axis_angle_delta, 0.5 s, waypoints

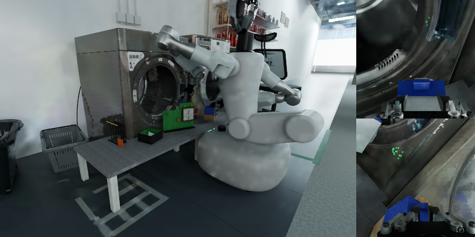R 379 -240 385, 94 21 -28, 35 -67 66, 16. L 429 56 472, 58 -21 -79, -33 -94 0, 54. Camera -569 1156 758, 67 -68 -29, -71 -70 1

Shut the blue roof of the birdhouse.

right position: 1.0 -2.0 -1.1; rotation: 0.78 0.30 -0.55 21.4; gripper: 0.0
left position: 0.0 0.0 0.0; rotation: 0.42 -0.24 -0.88 0.1
